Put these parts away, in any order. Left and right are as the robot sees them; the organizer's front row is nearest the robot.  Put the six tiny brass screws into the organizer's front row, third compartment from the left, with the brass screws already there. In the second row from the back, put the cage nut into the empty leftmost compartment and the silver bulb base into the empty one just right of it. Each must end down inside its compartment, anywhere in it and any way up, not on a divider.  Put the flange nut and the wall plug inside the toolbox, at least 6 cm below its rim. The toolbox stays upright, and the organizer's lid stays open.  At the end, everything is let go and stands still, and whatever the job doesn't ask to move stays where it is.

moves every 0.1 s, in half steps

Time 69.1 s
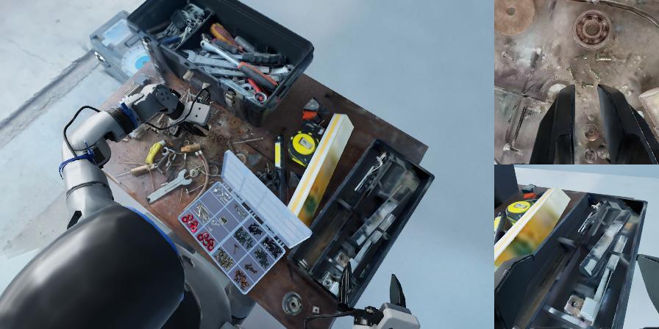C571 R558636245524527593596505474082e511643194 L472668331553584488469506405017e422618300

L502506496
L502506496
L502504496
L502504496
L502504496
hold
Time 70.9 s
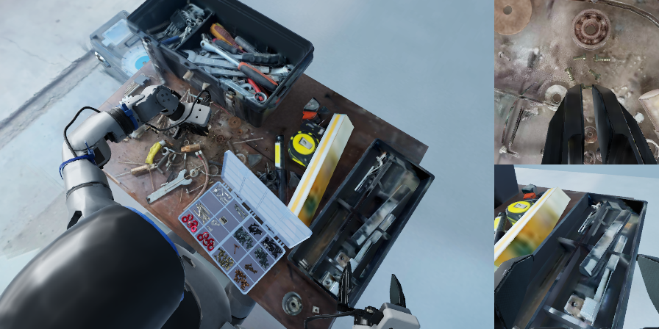C571 R558636245524527593596505474082e511643194 L471669330552585488470505405008e422617299

L501472494
L507458478495502496493
L512448465493504493493
L517444444490506492493
L521448429488508494493
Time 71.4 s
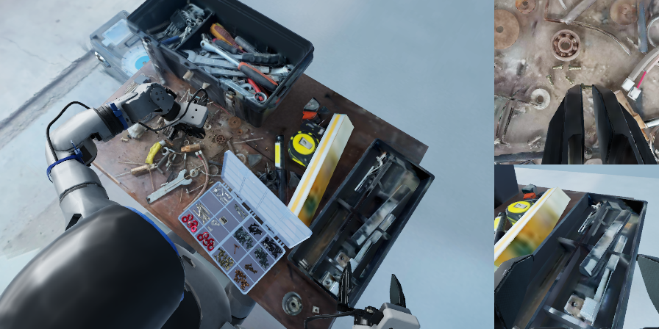C571 R558636245524527593596505474082e511643194 L471662325552584485468502405008e418613298

L525452424485508493493
L526458421485508493493
L524462420485508496493
L524466415485510496493
L519474440488506496493
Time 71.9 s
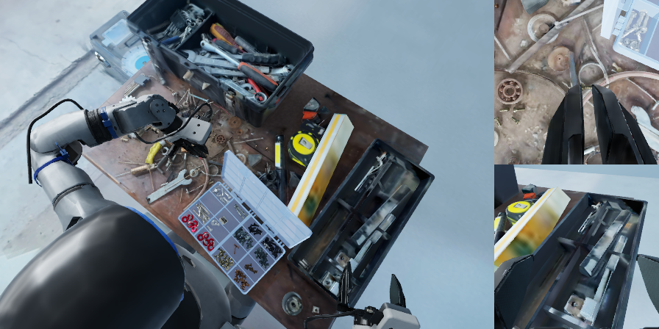C571 R558636245524527593596505474082e511643194 L475654307552581471462492408008e414607296

L519478440489506495493
L517480434488508496493
L522476419486510498493
L515482441489508498493
L517486440489508498493
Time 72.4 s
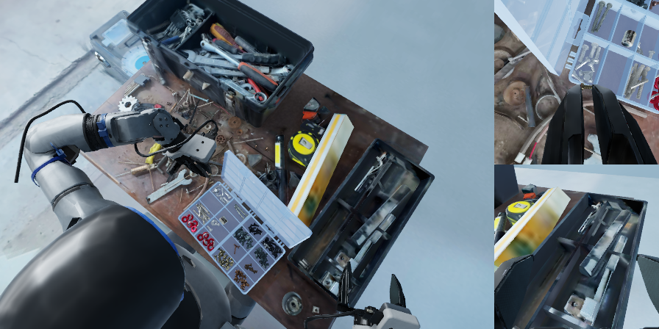C571 R558636245524527593596505474082e511643194 L478651293550578462458484411008e414606296

L518488431487510499493e510522508
L521488415484512499493e518530512
L515490438490510500493
L513496442490510502493
L516500433488514504493
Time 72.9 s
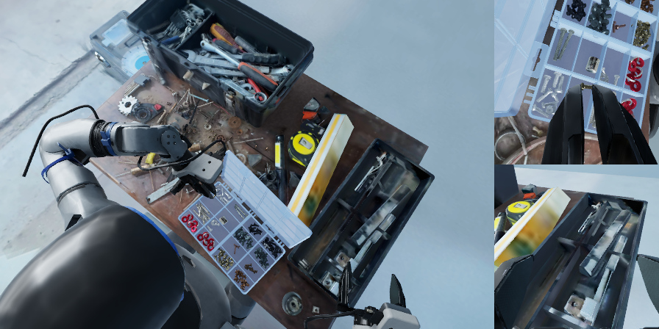C571 R558636245524527593596505474082e511643194 L481649281548575454452478415008e417610298

L518504414483516507493
L507506437489512508493
L505512438488514514493
L509518433489518515493
L515520416485522518493
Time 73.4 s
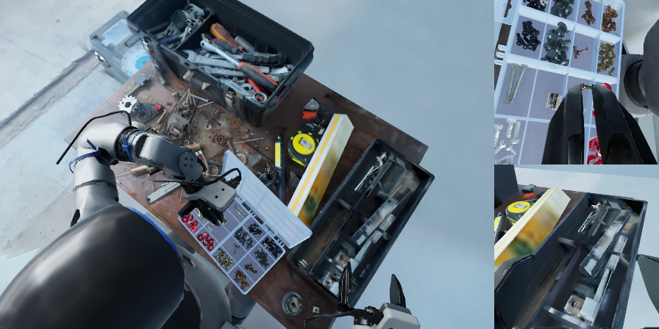C571 R558636245524527593596505474082e511643194 L486651264536572440443467425008e430619302

L508530424488522525493
L505530431491522526493
L505530441493518525493
L501522460495512518493
L499522471498510514493e537492501
